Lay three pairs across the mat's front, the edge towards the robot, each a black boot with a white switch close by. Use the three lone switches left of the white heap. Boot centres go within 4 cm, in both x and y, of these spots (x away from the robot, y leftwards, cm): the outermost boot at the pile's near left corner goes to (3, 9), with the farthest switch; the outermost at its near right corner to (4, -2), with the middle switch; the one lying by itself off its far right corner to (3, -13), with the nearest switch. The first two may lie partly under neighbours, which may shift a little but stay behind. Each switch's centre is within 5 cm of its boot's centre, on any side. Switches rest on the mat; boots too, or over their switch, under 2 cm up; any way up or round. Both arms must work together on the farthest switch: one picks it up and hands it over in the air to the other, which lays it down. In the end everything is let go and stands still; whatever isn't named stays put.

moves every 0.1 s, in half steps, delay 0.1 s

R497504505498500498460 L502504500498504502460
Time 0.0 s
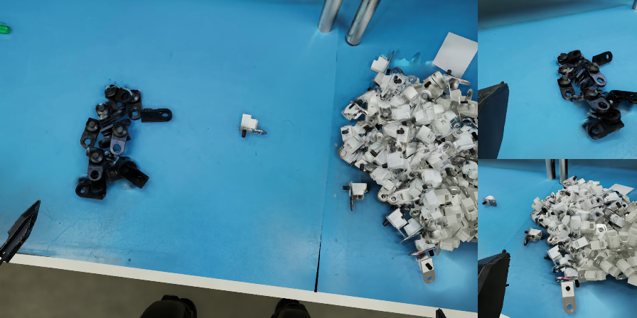C579 R568674244475526593597505525080e546681180 L434676277549525583586496450080e434687209

R493508507496500499460 L504506501497510506460
R484516516487502496460 L506514503494524515466
R477524523481504495471e506490487 L509522505493534521485
R466538535473504492484e513488490 L513536506488548530495e446456503
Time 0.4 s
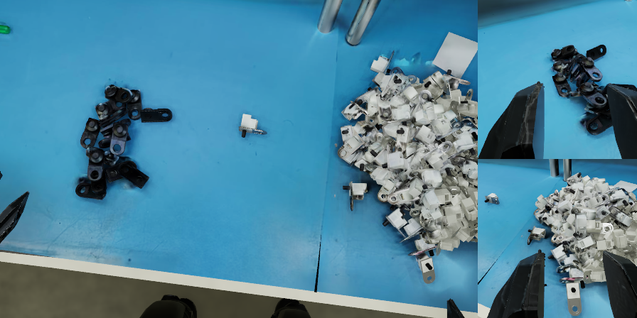C579 R566676246476532592597505524024e547681180 L436678277557531576580500440032e430684210

R455546543468502490494 L517542506485556534500e439444512
R443552552464502491500 L523546507483566537500
R443558554460504487500 L523546507485568534500
R446560548458506488500 L519548505485568538500
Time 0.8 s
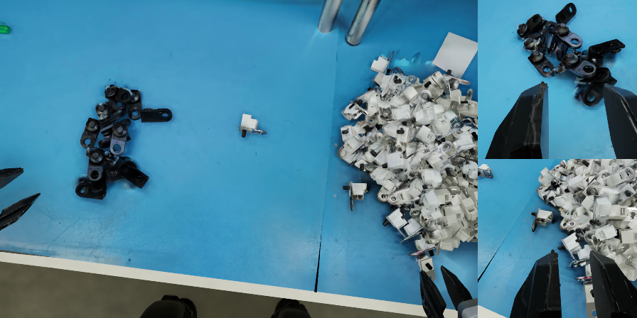C579 R558684255480551584598503521019e552680184 L440685279572552546550508414032e422675215

R447562540458504492500 L513552504483564541500e475442566
R444556532463500495500 L510548503483560539500e483444563
R451554527465502495500 L510544501484554532500
R454544520469500498500 L512536500487546524500
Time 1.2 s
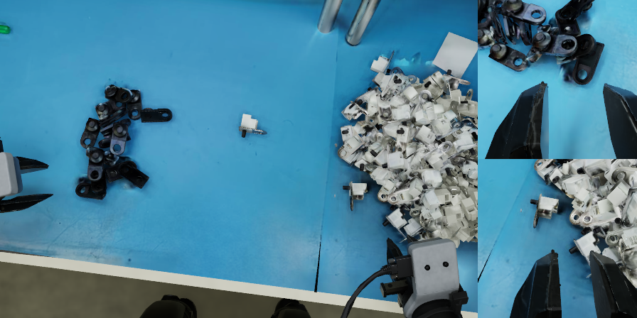C579 R551693263488569571598499518019e560678197 L442693280568572513512507401032e418666227

R458536520474500500500 L506530501489540524500
R470528516480500499500 L504522501491532519500
R476522513484500500500e524472525 L502518500492526515500
R484512512490500499500e526470511 L500512500493516509500
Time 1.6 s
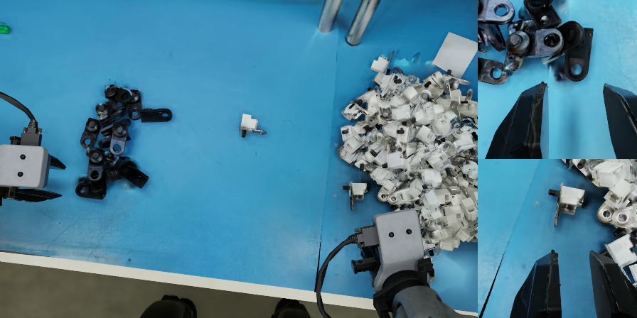C579 R545698266488578561598500518019e564675205 L444698280558581494489500401032e420661235

R489506512 L498504502497510506500
R489500512 L499498504
R497496508 L499492506
R501492510e506492503 L499488510
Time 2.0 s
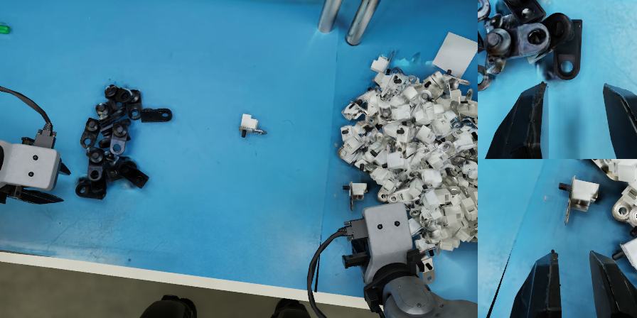C579 R543700266488580558598501519019e566672206 L444700279555583487484496401032e420659237

R501492510e506492503 L500484512506498497500
R503492510 L500484512506498497500
R501492508 L500484512506498497500
R503492508 L500486512506498497500
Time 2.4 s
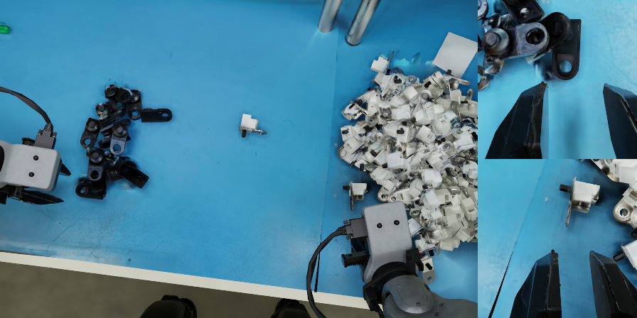C579 R543700266488580558598501519019e567672206 L444700279555582487484496401032e420659237

R503492508 L498484512508498497500
R505492507 L500484512508498497500
R505492507 L500484512506498497500
R505492507 L500484512506498497500
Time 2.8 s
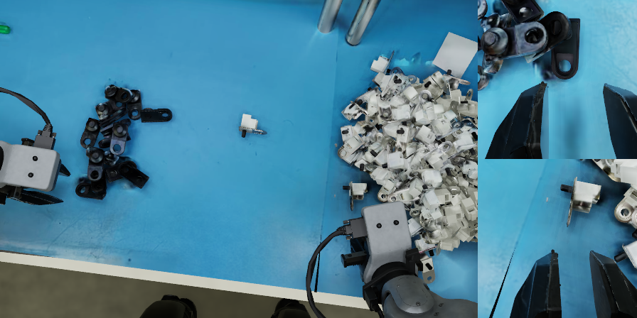C579 R543700266488580558598501519019e567672206 L444700279555582487483496402032e420659237

R505492507 L500486512506498497500
R505492507 L500486512506498497500
R505492507 L500486512506498497500
R505492509 L499486510506498497500
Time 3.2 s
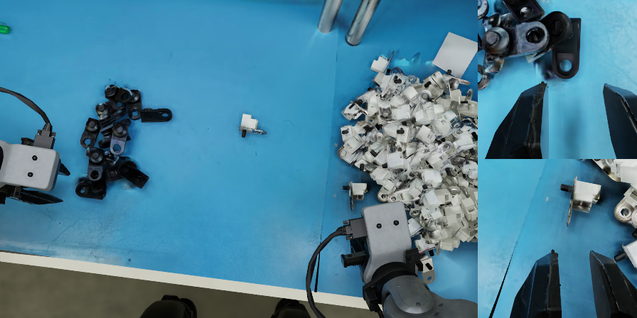C579 R543700266488580558598501519019e567672206 L444700279555582487483496401032e420659237

R505492507 L502486512506498497500
R505492507 L502486512506498497500
R505492509 L502486512506498499500
R505492509 L500486512506498499500
R505492509 L499486510506498497500
R505492507 L500486512506498497500
R505492507 L500486512506498497500
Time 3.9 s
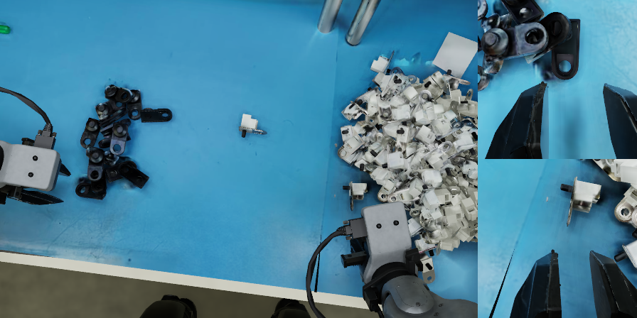C579 R543700266488580558598501519019e567672206 L444700279555582487483496402032e420659237

R505492509 L500484512506498499500
R505492509 L500484512506498497500
R505492507 L502486512506498497500
R505492507 L500486512506498497500
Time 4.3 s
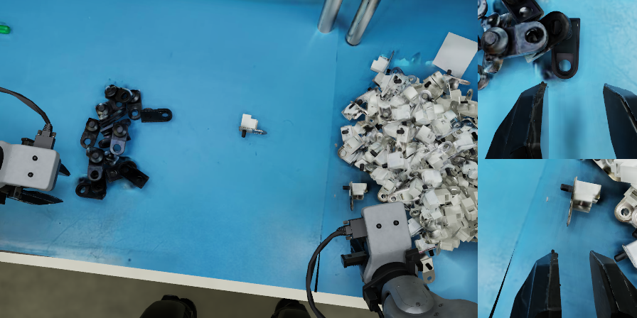C579 R543700266488580558598501519019e567672206 L444700279555582487483495402032e420659237

R505492509 L500484512508498497500
R502498514 L504490514508498497500
R501504520504504497500 L508496513506498497500
R498516533504506497500 L518508514506498499500
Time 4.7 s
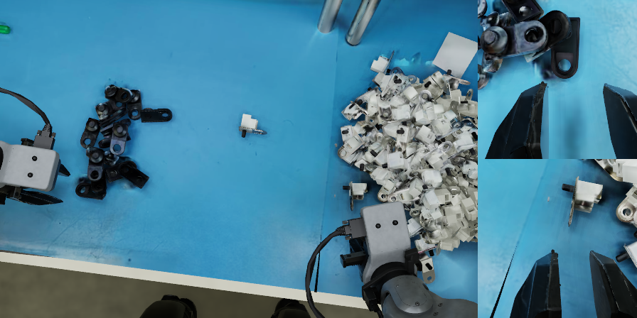C579 R542701267487580558598502519019e566672207 L444701279556582487483496401032e420659237

R498526543504508497500e495504523 L524518513
R500528542504506497500e497500521 L524520513506498499500e503496506
R501526538 L520516511e501492506
R500516530 L515508508
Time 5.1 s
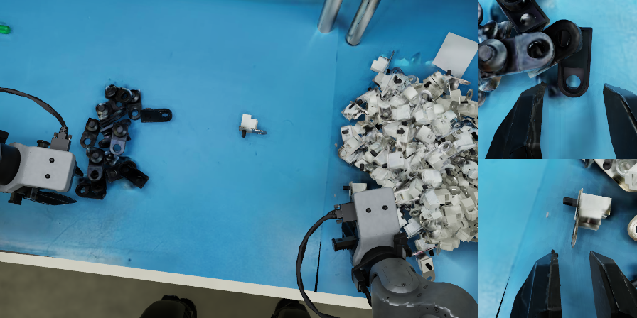C579 R541707272489581558599501516019e565673209 L448706279555583488484496401032e421660238

R503508524 L511502509
R504498518 L508492511506500497500
R504492516506502499500 L506490511506500497500
R504492512 L504488512506500497500
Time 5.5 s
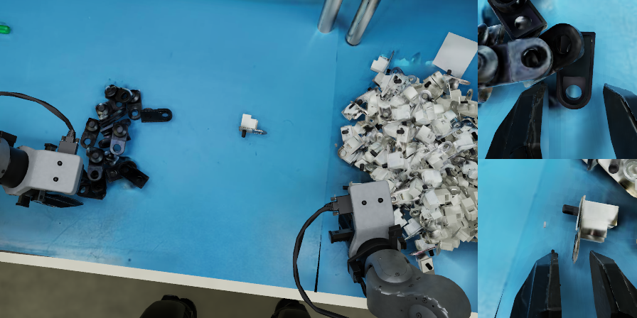C579 R541709273490581558599501516019e564674210 L449708279555583487484496401032e421660238

R504492512 L504488514506498497500
R504492512 L504488514506498497500
R503492510 L504488514506498497500
R503492510 L502486514506498497500
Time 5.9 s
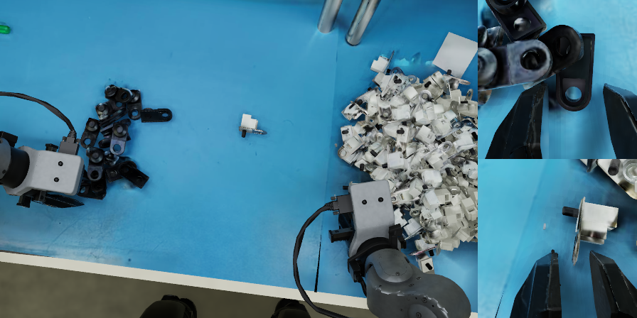C579 R541709274489581558599501516019e564674210 L449708279555582487483496401032e421660238

R503490510 L502486514506498497500
R503492510 L502486514506498497500
R503492510 L502488514506498497500
R503492510 L502488514506498497500
R503492510 L502488512
R503492510 L502488512
R503492510 L502488512
R503492508 L502488512
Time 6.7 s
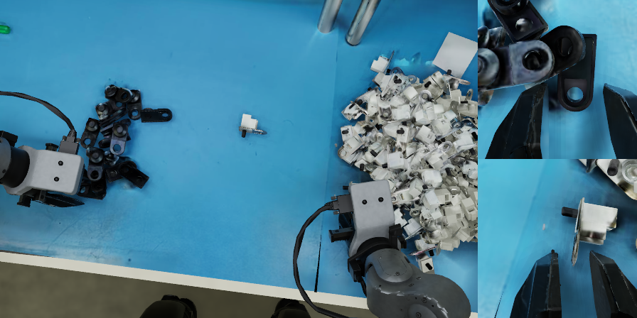C579 R541709274490581558599501516019e564674210 L449708279555582487483496401032e421660238

R501492508 L502488512
R501492508 L501488510
R501492508 L501492508
R501492508 L501494506
R501492508 L501496504
